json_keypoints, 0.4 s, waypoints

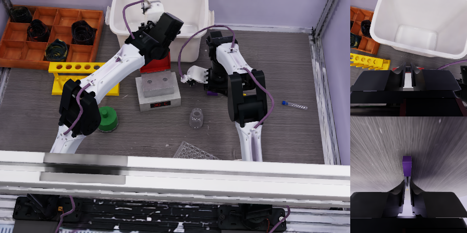R 447 -241 13, -2 -4 -100, 100 -2 -2, 12. L 504 19 196, 80 19 -56, 23 -97 0, 14. Camera -391 -88 1284, 50 2 -87, 5 -100 0
{"right": {"points": [449.7, -236.6, 132.8, 430.6, -241.0, 13.4, 462.8, -241.5, 12.6]}, "left": {"points": [407.4, -4.2, 263.4, 507.8, 2.2, 195.9, 500.1, 35.4, 196.0]}}

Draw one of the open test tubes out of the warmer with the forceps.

{"right": {"points": [448.8, -236.2, 132.8, 436.3, -240.8, 13.1, 456.3, -241.3, 12.7]}, "left": {"points": [418.8, -0.5, 262.3, 516.6, 5.5, 191.3, 510.2, 35.2, 191.6]}}
